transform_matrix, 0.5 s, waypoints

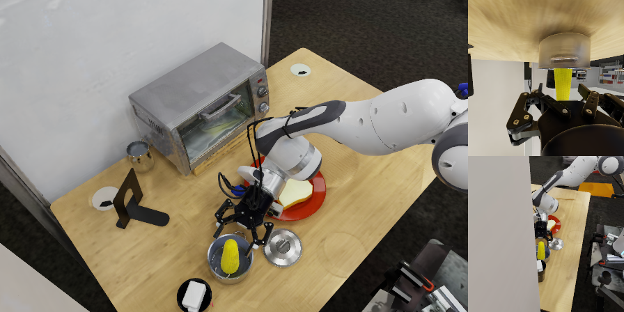R 522 265 99, -26 93 -27, -96 -27 0, 88. Camera 262 486 902, 46 -42 -78, -67 -74 0
matrix: 0.070 -0.964 -0.258 0.522 -0.259 -0.267 0.928 0.265 -0.963 0.002 -0.268 0.099; gripper: 0.088

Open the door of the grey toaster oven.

matrix: 0.107 -0.975 -0.195 0.557 -0.407 -0.222 0.886 0.204 -0.907 -0.015 -0.421 0.179; gripper: 0.045
